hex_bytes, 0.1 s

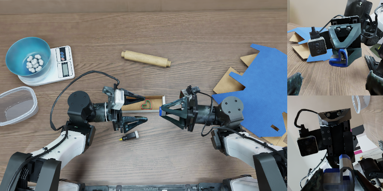R 55 694 213, -99 -2 10, -5 93 -36, 28. L -12 693 221, 100 3 9, 9 -23 -97, 66. Camera 900, -1 93 36, 100 1 0

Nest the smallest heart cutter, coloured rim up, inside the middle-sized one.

7EB80481E7F57DF7F4C0581780E8027E3818835454
